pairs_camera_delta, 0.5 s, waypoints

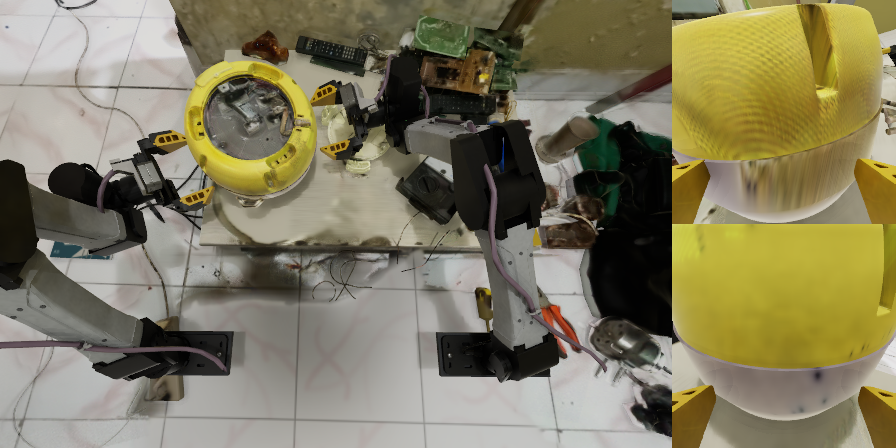R -33 -206 620, -97 24 -5, -24 -97 4, 94. L -269 -114 574, 91 -40 11, 39 92 8, 94. Camera 644, 0 -27 -96

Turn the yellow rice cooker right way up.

R: position x=+3 y=+2 z=+9 rotation rx=-0.9 ry=+0.4 rz=+0.1 grip=+1 | L: position x=-4 y=-1 z=+7 rotation rx=-2.1 ry=+1.1 rz=-2.7
